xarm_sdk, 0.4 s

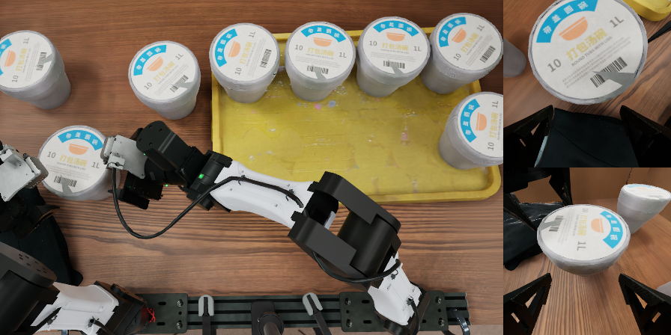R 267 268 117, 18 83 -52, 98 -20 1, 93. L 224 419 121, 37 -38 -84, -77 -64 -5, 94. Camera 19 16 897, 30 1 -95, -1 -100 -1
right.set_servo_cartesian([267.5, 268.1, 116.8, 178.6, -58.6, 79.6])
right.set_gripper_position(840)
left.set_servo_cartesian([224.0, 419.4, 120.8, -176.5, -32.3, -52.3])
left.set_gripper_position(850)

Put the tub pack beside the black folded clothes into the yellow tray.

right.set_servo_cartesian([266.4, 285.0, 89.2, 180.9, -57.0, 77.7])
right.set_gripper_position(848)
left.set_servo_cartesian([237.7, 396.6, 104.3, -178.7, -32.9, -50.2])
left.set_gripper_position(847)
